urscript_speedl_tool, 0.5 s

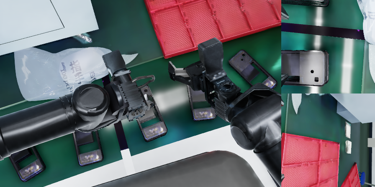R 129 760 334, -33 53 78, 92 -1 40, 106. L -27 817 180, 0 100 0, 93 0 37, 92. Camera 907, 0 96 28, 100 0 0

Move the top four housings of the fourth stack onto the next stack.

speedl(in_tool([-0.026, -0.054, -0.020, 0.01, -0.42, 0.01]), a=5) # right
rq_move(17) # right
speedl(in_tool([0.017, -0.145, -0.033, 0.00, 0.00, 0.00]), a=5) # left
rq_move(35) # left
